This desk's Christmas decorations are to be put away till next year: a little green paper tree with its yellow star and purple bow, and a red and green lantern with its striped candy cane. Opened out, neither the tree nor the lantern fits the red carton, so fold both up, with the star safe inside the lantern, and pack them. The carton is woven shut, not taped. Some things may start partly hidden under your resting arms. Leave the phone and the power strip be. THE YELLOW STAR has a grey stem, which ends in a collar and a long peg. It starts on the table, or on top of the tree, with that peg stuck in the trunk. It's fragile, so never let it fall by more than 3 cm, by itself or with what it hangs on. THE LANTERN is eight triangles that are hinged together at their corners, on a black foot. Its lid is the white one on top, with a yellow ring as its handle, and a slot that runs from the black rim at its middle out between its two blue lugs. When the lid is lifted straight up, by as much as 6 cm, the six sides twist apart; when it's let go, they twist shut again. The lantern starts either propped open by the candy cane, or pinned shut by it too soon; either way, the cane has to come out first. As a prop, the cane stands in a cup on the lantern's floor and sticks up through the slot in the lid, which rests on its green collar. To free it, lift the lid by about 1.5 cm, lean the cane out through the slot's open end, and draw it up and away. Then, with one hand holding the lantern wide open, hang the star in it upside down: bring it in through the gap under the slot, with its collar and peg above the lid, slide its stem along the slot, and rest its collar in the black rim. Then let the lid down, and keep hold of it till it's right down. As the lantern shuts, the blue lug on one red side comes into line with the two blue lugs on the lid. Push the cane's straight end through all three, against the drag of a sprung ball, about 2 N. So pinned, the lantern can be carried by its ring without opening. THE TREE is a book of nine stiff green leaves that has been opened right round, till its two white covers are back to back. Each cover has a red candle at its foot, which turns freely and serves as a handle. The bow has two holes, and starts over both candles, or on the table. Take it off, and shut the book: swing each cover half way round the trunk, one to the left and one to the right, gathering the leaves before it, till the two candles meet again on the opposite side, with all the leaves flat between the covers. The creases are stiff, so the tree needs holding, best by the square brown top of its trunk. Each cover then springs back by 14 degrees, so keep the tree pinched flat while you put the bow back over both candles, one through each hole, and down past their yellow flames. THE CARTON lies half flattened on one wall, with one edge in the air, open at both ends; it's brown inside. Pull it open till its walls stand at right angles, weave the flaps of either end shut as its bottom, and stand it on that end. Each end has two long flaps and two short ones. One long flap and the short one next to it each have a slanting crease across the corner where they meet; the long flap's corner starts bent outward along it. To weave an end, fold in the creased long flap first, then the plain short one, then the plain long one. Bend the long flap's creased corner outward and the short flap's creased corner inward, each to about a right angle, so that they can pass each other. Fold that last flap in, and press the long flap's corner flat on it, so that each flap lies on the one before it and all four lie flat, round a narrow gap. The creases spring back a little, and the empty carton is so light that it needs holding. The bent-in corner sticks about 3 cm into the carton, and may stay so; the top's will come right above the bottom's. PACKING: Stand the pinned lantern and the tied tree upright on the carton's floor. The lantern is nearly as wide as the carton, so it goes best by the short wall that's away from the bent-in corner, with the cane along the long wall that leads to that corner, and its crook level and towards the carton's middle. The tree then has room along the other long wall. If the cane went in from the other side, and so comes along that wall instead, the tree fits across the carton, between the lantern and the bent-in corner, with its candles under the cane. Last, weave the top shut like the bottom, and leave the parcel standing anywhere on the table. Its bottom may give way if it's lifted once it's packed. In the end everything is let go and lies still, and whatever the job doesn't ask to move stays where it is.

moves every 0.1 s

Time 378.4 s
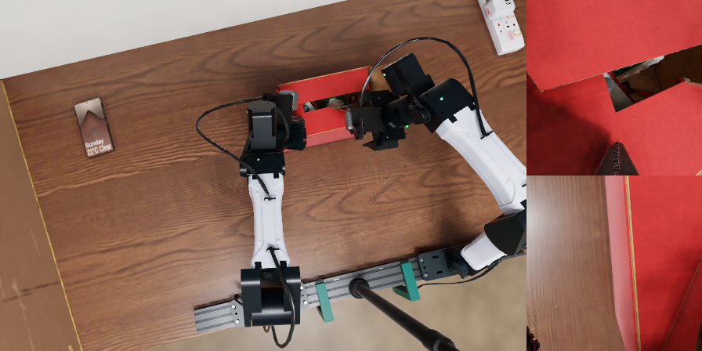C582 R559714308463593502480490597083 L523723314552565555584448482000

R499469513498503503500 L497526486492499502500
R496470516498503503500 L497526486492499502500
R504476515501500503500 L496526486492499502500
R510478515505497505500 L497526486492499502500
